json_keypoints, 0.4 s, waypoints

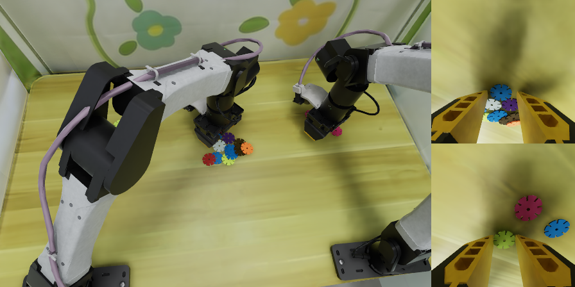R 312 -254 17, -2 0 -100, 56 -83 -1, 31. L 319 6 12, -2 0 -100, 67 -75 -1, 45. Camera -5 69 621, 44 -8 -90, -9 -99 5
{"right": {"points": [314.0, -254.2, 136.9, 297.3, -233.2, 17.2, 326.3, -275.6, 16.7]}, "left": {"points": [321.0, 6.8, 132.4, 340.5, -17.7, 12.2, 297.4, 30.7, 12.8]}}

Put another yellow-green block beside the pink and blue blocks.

{"right": {"points": [313.9, -254.5, 136.9, 293.0, -227.1, 17.3, 330.5, -281.8, 16.6]}, "left": {"points": [319.7, 7.9, 132.0, 333.7, -8.4, 11.7, 302.7, 26.3, 12.4]}}
